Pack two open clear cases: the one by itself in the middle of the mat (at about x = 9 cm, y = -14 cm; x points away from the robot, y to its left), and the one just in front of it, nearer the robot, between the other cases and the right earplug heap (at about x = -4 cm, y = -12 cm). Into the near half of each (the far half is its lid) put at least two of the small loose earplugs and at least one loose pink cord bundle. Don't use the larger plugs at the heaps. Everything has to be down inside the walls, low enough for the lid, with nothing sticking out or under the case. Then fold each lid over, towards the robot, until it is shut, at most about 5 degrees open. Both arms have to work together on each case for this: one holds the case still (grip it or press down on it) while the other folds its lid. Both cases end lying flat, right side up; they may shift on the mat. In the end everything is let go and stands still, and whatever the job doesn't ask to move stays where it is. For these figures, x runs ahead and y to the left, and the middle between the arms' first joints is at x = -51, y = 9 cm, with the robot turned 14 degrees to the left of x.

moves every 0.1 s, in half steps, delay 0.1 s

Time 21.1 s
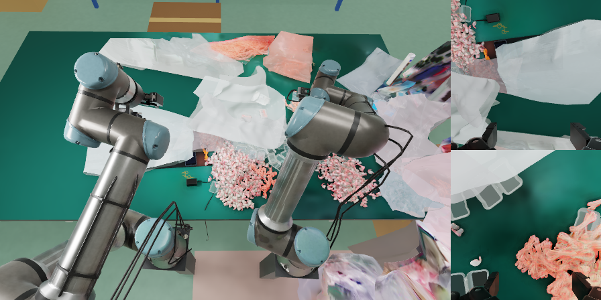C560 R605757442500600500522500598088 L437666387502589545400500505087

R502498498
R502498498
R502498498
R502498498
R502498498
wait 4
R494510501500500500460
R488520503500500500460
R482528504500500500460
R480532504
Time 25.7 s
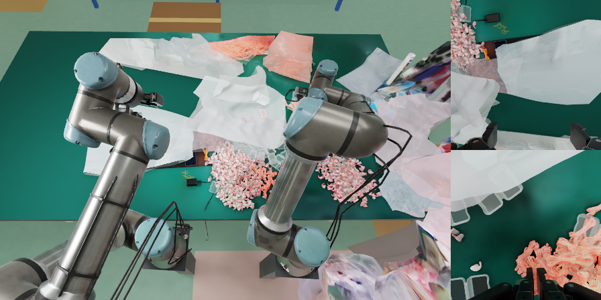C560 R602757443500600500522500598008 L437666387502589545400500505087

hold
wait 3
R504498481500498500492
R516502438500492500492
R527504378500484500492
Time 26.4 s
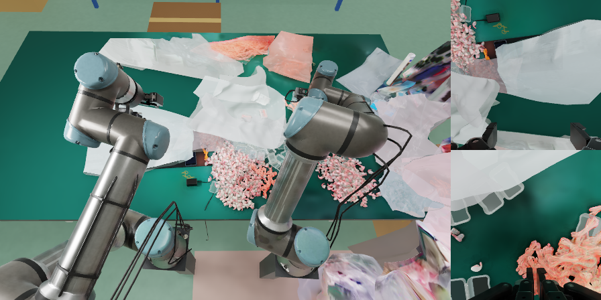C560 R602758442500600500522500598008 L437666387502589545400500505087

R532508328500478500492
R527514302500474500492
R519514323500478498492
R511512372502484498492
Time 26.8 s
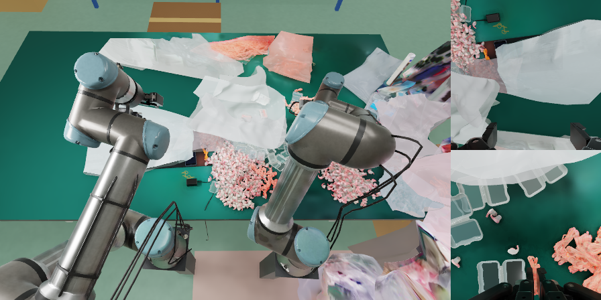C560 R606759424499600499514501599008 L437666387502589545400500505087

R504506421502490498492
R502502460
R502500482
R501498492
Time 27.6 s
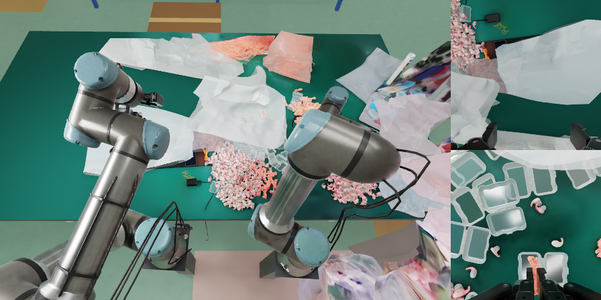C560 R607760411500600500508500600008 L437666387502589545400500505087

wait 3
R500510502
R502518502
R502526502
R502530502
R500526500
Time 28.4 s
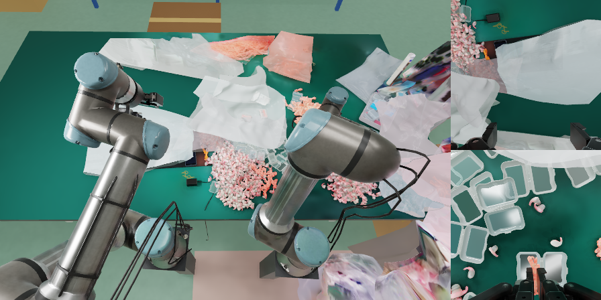C560 R607761411501600500508500600008 L437666387502589545400500505087

R500524498
R500524498
R500520498
R500516498
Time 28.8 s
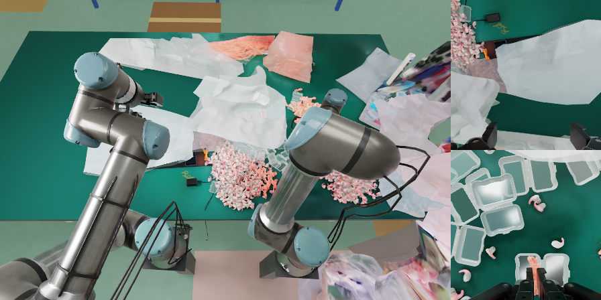C560 R607764411501600500508500600008 L437666387502589545400500505087

R500512498
R500508498498500502514
R500506498498500502513
R500502498498500502513
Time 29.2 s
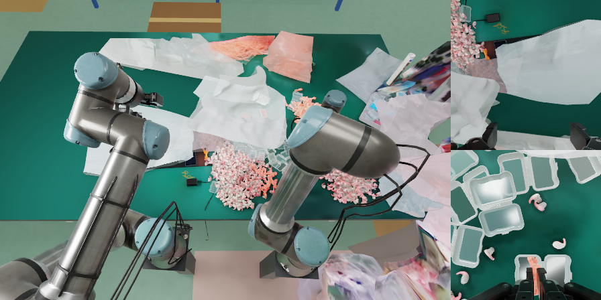C560 R607765411500600500508500600008 L437666387502589545400500505087

R500500498500500500513
R500498500500500500505
hold
hold
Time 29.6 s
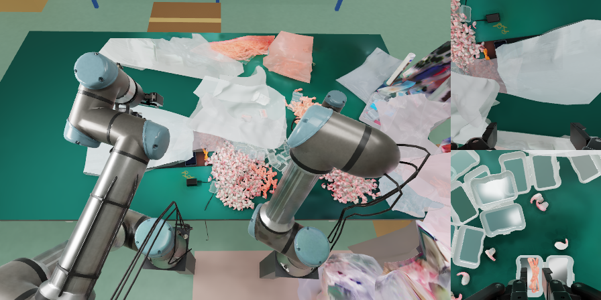C560 R607766411500600500508500600021 L437666387502589545400500505087

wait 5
R500476500
R500452500
R500454500
R500464500
R500480500
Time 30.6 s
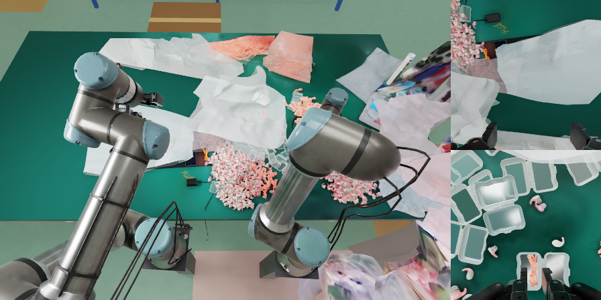C560 R607762411500600500508500600021 L437666387502589545400500505087

R498490500
hold
hold
hold
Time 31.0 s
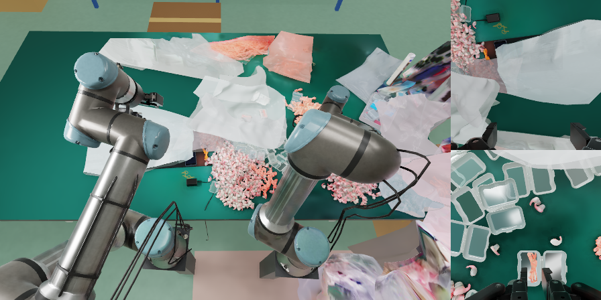C560 R607759411500600500508500600021 L437666387502589545400500505087

R500504500
R500504500
R500504500
R500504500
R500504498
hold
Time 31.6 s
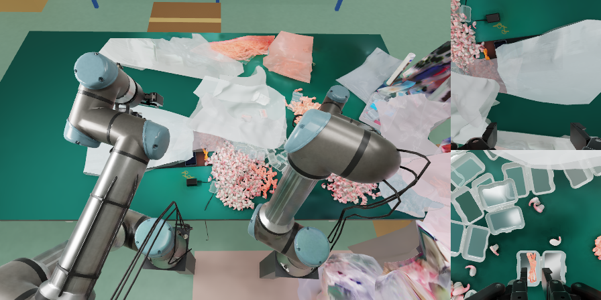C560 R607759411500600500508500600021 L437666387502589545400500505087

hold
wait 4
R493500511500504500500
R480502534500516500500
R462506556500526500500
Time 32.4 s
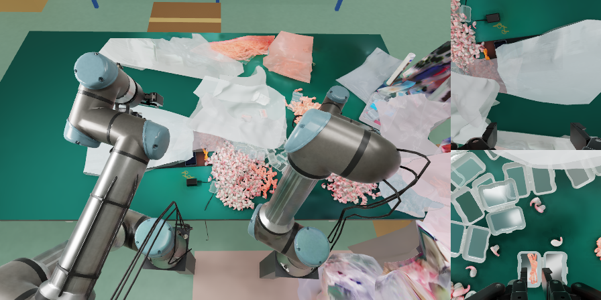C560 R607760411500600500509500600021 L437666387502589545400500505087

R459506565500528500500
R465506552500522500500
R476504535500514500500
R486502522500508500500
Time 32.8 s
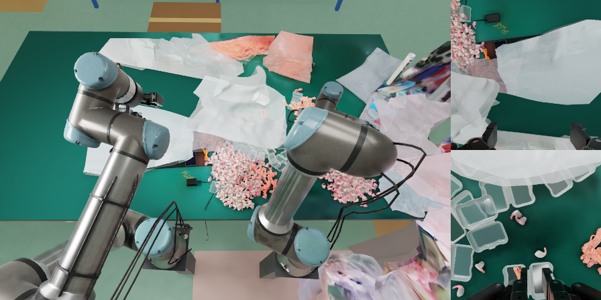C560 R603760417500600499519501598021 L437666387502589545400500505087

R493500511
R497500506
R498498504
hold
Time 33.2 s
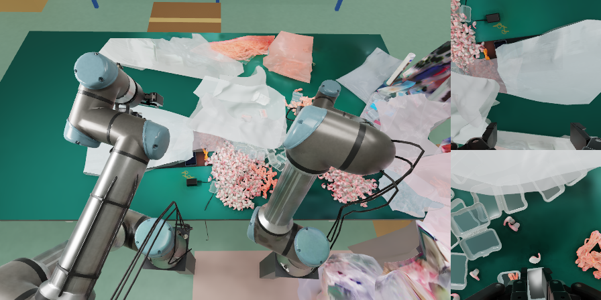C560 R601761419500600499521501598021 L437666387502589545400500505087

hold
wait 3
R494510501500490500508
R486518501500482500508
R478528504502476500508
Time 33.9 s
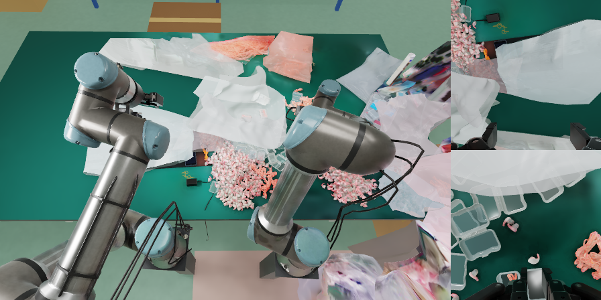C560 R601761420500600500520501598021 L437666387502589545400500505087

R474532503500472500508
R478536502500478500500
R484536502500484500500
R490536501500492500500
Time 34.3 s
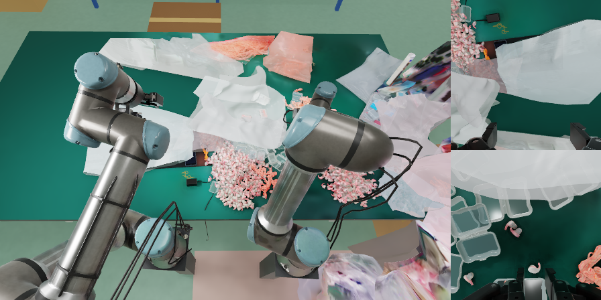C560 R599764420500600500510500599029 L437666387502589545400500505087

R494534501
R498526498
R498518498
R498510498500500500471
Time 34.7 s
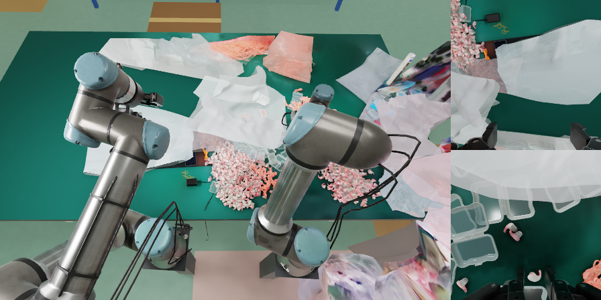C560 R598768420500600500508500600029 L437666387502589545400500505087

R498506498500500500471
R498504498500500500471
hold
R500502498500500500483
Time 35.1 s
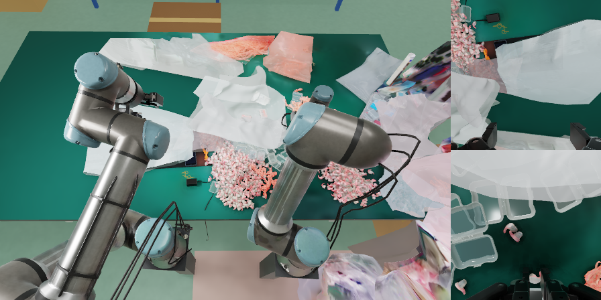C560 R598768420500600500508500600016 L437666387502589545400500505087

R500502500500500500485
R500500500498500500485
R500500500498500500485
hold
hold
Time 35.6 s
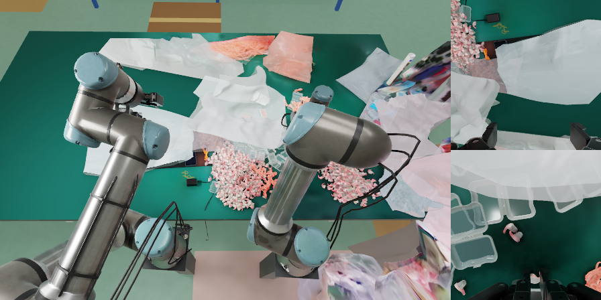C560 R598769420500600500507500600015 L437666387502589545400500505087

hold
hold
R500468500
R500436500
R500436500
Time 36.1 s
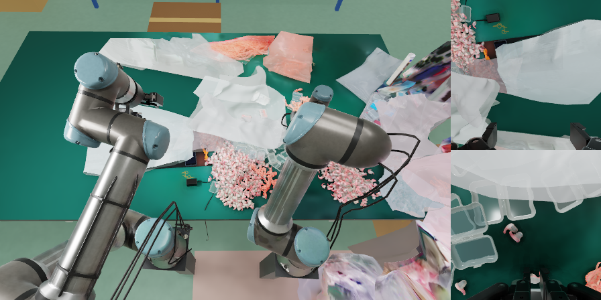C560 R598768420500600499507501600015 L437666387502589545400500505087

R502444502
R502464502
R502478502
R502486502
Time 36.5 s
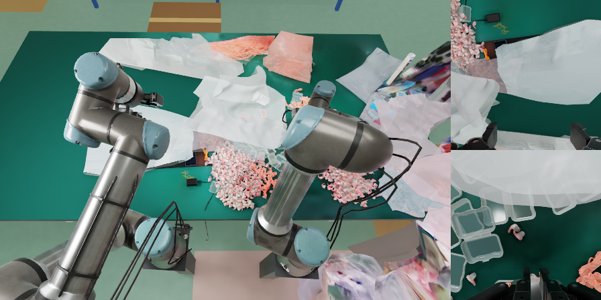C560 R598762420500600499507501600015 L437666387502589545400500505087

R502490502
R502492502
R502496502
hold
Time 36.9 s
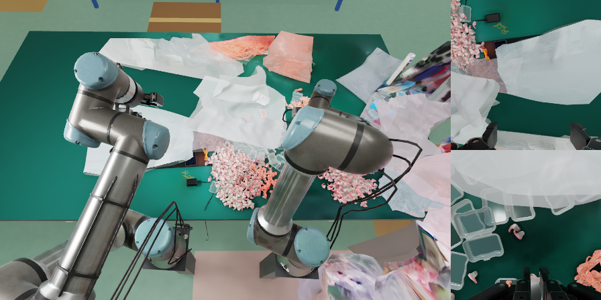C560 R598761420500600499507501600015 L437666387502589545400500505087

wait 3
R500502498500498500490
R504502496500490500490
R505504489500480500490
R508504483500466500490
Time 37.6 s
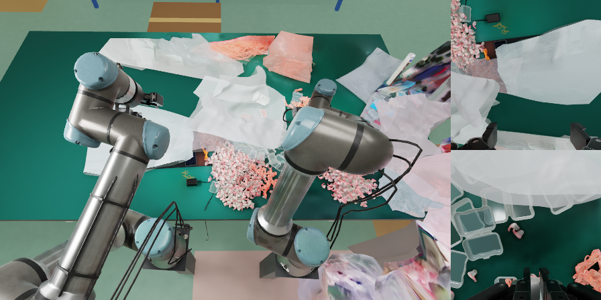C560 R598760420500600500506500600015 L437666387502589545400500505087

R512504477500454500490
R515504470500442500490
R519504466500432500490
R520506462500426500490
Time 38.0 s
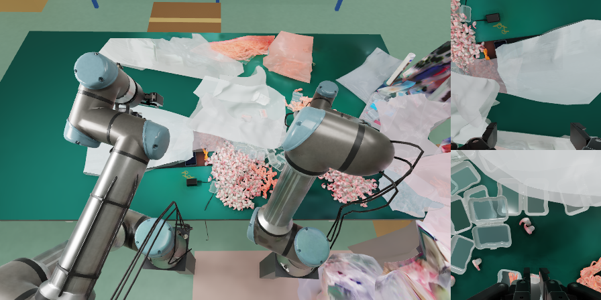C560 R599761418500600500488500599015 L437666387502589545400500505087

R520506460500422500490
R520506460500422500490
R518506460500424500490
R516504462500430500490
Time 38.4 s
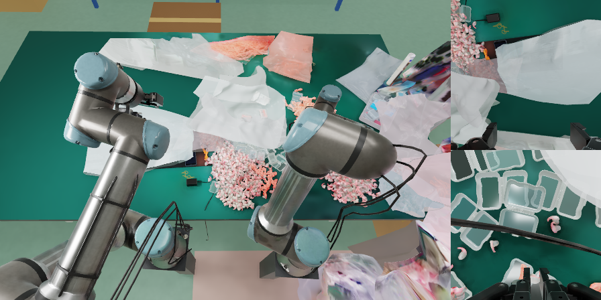C560 R602761413500600500458500591015 L437666387502589545400500505087

R515504466500436500490
R511504471500448500490
R508504479500460500490
R504502485500474500490
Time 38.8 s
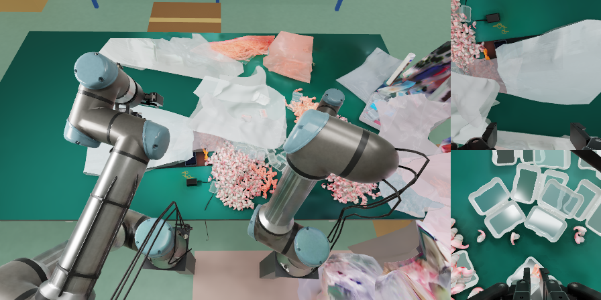C560 R604762409500600500435500576015 L437666387502589545400500505087

R503502492500486500490
R501500494500492500490
hold
hold
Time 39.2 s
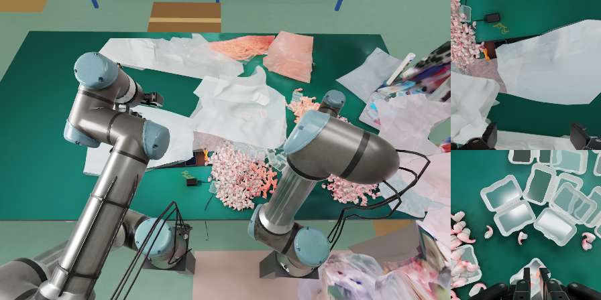C560 R605762408500600500429500570015 L437666387502589545400500505087

hold
hold
hold
hold
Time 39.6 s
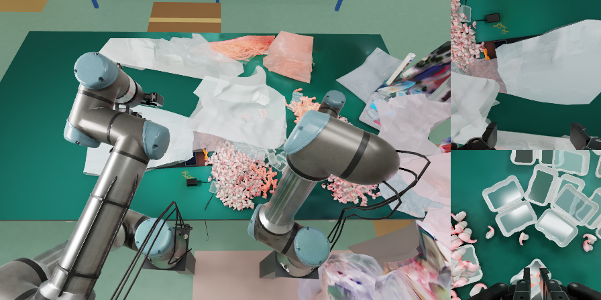C560 R605762408500600500428500570015 L437666387502589545400500505087

hold
R500508502
R500516502
R500522502
R500528500
R500526500
R500520500
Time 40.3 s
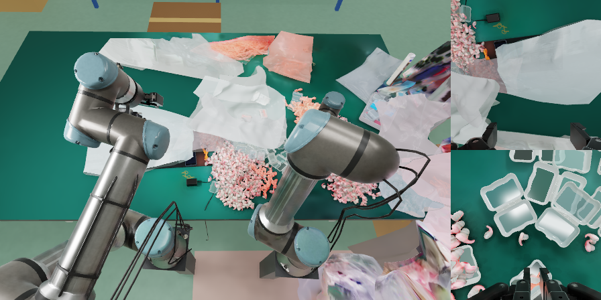C560 R605764408500600500429500570015 L437666387502589545400500505087

R500512500
R500508500498500500514
R500504500498500500508
R500504500498500500507
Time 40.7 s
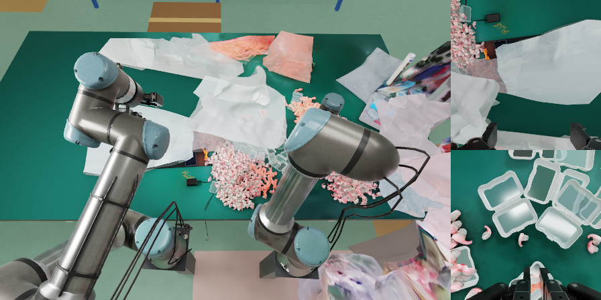C560 R605766408500600500429500570015 L437666387502589545400500505087

R500502500500500500507
hold
hold
hold
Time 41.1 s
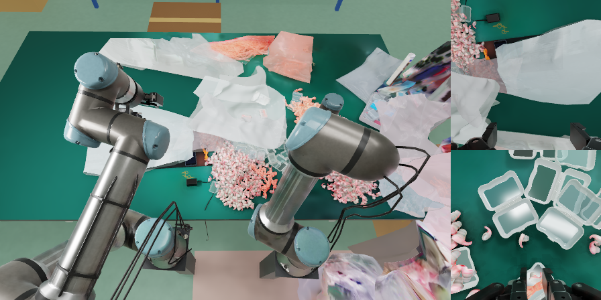C560 R605766408500600500429501570022 L437666387502589545400500505087

hold
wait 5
R500472500
R500446500
R500448500
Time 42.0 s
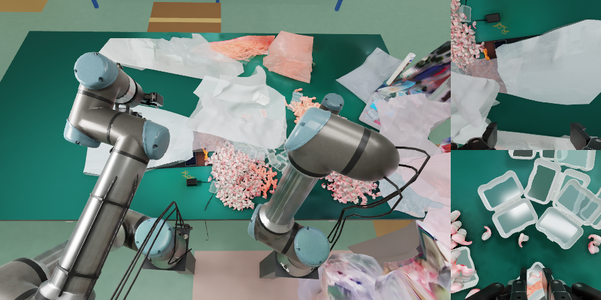C560 R605765408500600500429500570022 L437666387502589545400500505087

R500458502
R500474502
R500486502
R500494502
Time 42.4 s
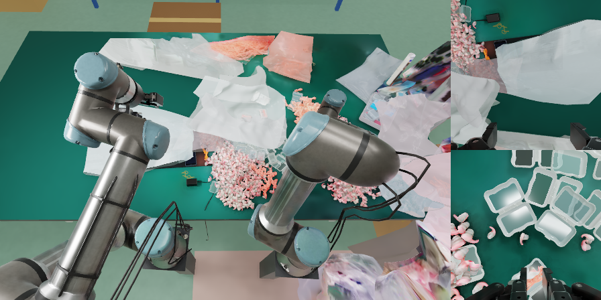C560 R604760408500600500429500570022 L437666387502589545400500505087

R502496502
hold
hold
hold
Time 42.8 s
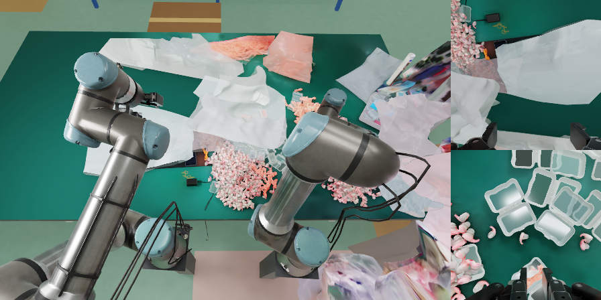C560 R605759408500600500429500570022 L437666387502589545400500505087

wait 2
R513502509500506500500
R548502533500524500500
R593504561500546502500
R633506580500564502500
R652510586500572502500
R637510574500564500500
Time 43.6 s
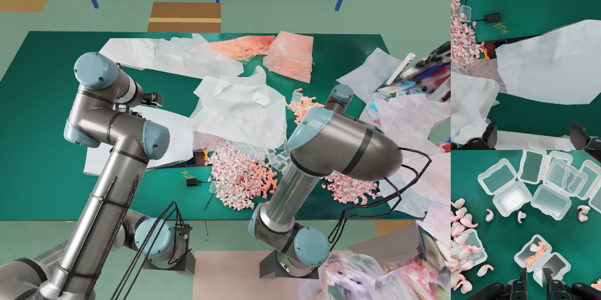C560 R614759414500600500440500580022 L437666387502589545400500505087

R600510552498546500500
R562508532498528500500
R534506515498516500500
R517504506500508500500
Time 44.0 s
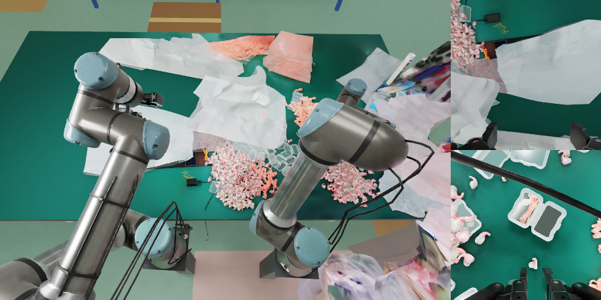C560 R627760422500600500459500591022 L437666387502589545400500505087

R506502501
hold
hold
hold
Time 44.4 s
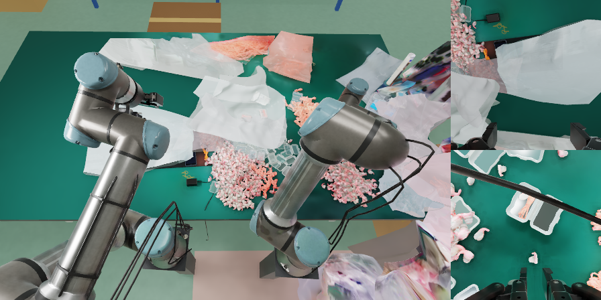C560 R629760422500600500461500592022 L437666387502589545400500505087

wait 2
R491510495
R485520492
R479526488
R475530489
R479534490
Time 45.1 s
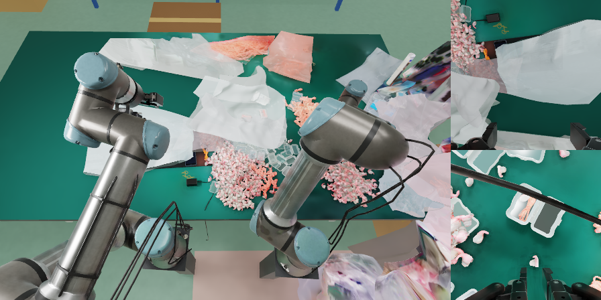C560 R628762421500600500462500592022 L437666387502589545400500505087

R485534494
R490534497
R494530499
R496522500
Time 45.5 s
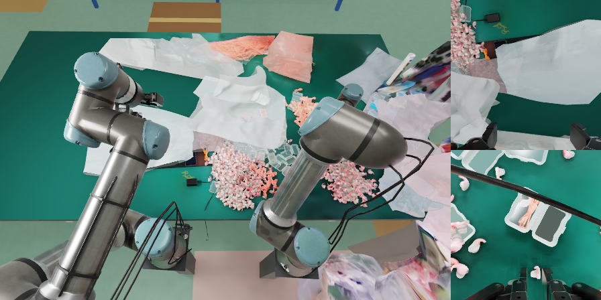C560 R626766420500600500462500592022 L437666387502589545400500505087

R498514500
R498508500500500500478
R498504500500500500478
R498502500500500500478
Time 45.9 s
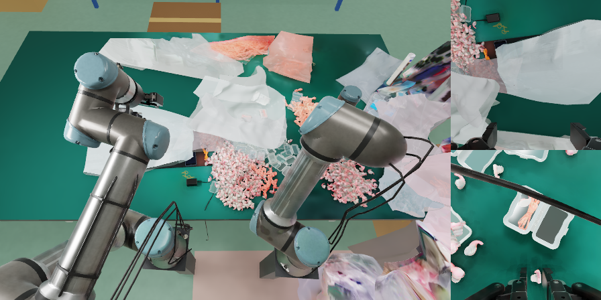C560 R626768420500600500462500592022 L437666387502589545400500505087

hold
R498500500498500500488
R500498500500500500490
R500498500500500500490
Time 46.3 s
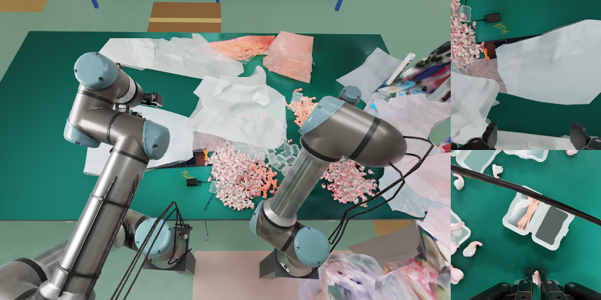C560 R625769420500600500462500592010 L437666387502589545400500505087

R502498500500500500490
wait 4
R502466502
R502434500
R500436500
R500450500
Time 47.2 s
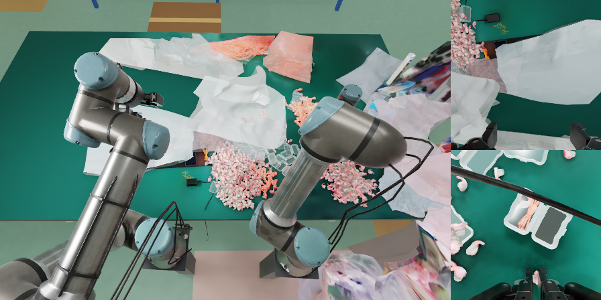C560 R625766420500600500462500592010 L437666387502589545400500505087

R500470500
R500484500
R500492500
hold
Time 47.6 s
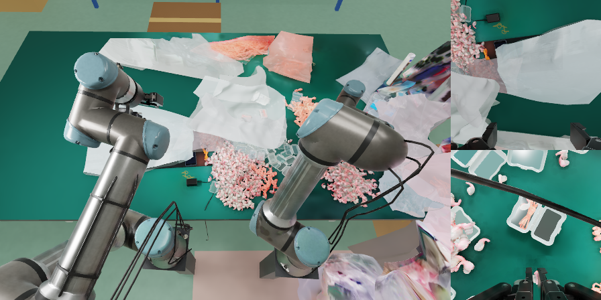C560 R625761420500600500462500592010 L437666387502589545400500505087

hold
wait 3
R496502496500504500490
R485504488500512500490
R467504475500528500490
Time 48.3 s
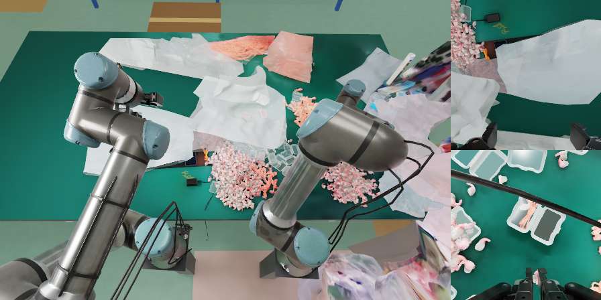C560 R625760420500600500462500593010 L437666387502589545400500505087

R450506461500542500490
R434508449500556500490
R427510439500562500490
R425510438500564500490
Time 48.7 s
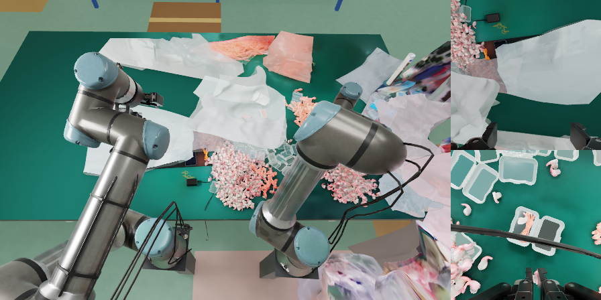C560 R620761416500600500477500597010 L437666387502589545400500505087

R431510441500560500490
R445508454500548500490
R462506468500532500490
R478504480500518500491
